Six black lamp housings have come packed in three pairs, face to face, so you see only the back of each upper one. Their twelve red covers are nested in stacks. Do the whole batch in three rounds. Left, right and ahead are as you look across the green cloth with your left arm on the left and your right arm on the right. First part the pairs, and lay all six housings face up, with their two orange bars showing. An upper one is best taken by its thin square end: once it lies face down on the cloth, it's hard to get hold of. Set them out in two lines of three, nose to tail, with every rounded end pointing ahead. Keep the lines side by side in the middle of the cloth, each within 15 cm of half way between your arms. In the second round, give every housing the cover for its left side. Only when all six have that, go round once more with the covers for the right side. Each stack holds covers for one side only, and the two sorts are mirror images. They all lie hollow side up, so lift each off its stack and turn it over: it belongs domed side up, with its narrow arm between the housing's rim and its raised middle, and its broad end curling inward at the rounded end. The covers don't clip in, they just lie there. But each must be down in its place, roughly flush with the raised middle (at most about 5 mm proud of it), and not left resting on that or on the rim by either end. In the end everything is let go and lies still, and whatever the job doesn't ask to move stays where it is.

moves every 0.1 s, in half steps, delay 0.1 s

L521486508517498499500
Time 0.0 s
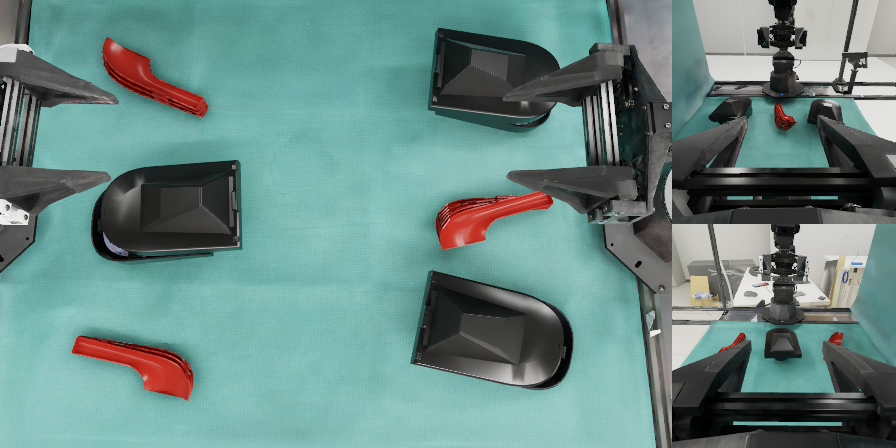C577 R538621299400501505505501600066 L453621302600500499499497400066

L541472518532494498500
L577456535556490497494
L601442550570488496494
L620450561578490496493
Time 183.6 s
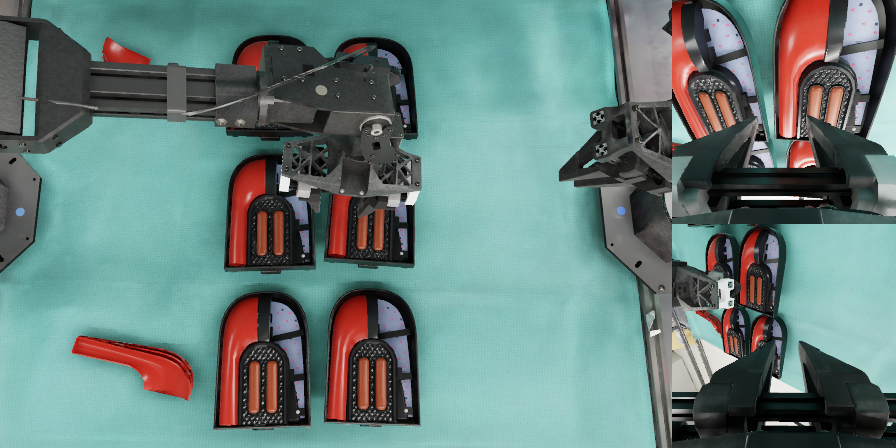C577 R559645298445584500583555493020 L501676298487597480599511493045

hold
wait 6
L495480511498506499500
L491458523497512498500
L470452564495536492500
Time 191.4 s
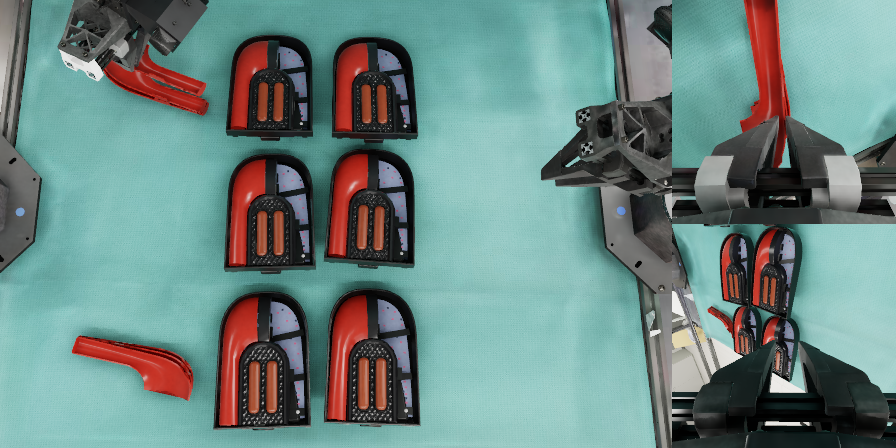C577 R552644298438579500578562493021 L437680348496599484454484413005

R355494503501498552507 L591428455538536446496
R354492502502498558505 L592434457541538445496
R366488505502500562507 L593446470545534445496
R379488503502500562505 L596452477547532446496
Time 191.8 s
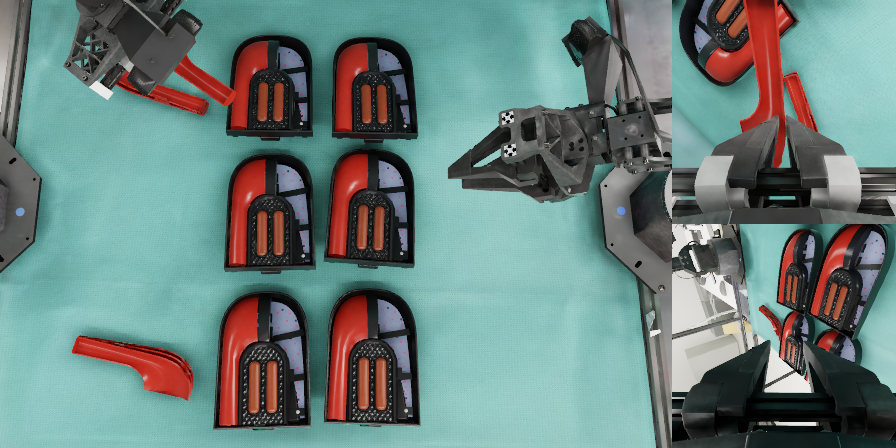C577 R525643298415553500553585495032 L456664341532594508436528428005

R401486501501498564507 L602458478548532448496
R418484499503498565505 L607462478548532448496
R445484502501498559506 L610466469547534446496
R465484504500500554500 L611468460547536446496
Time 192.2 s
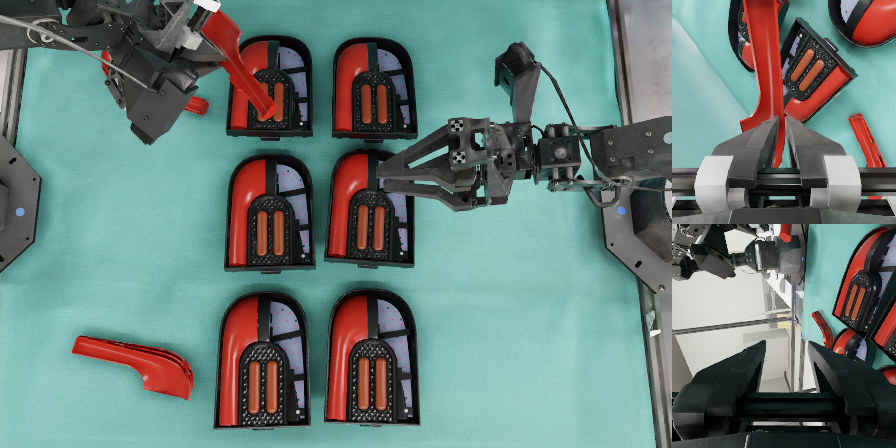C577 R511642298403524499524597495039 L473655337561576523440563451005

R485486505501500536500 L606476438539540447496
R496486507501502522500 L602476421535542446496
R502490508501502510500 L585476395529548445496
R504490509501502505500 L571476379523550446496
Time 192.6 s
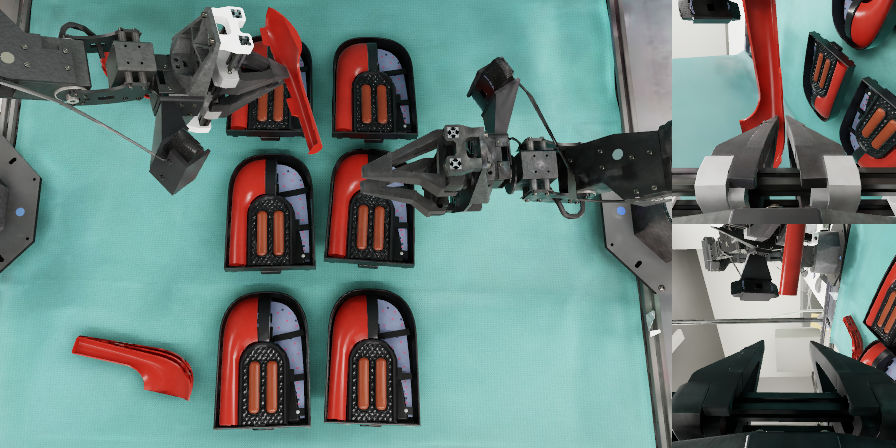C577 R507641297400505498505600495041 L491646326588544520459590483005

R504490509 L544484389515544456496
R505490508 L528490404507536465496
R503492507 L510504445503520483496
R502490504 L500514477499508495496
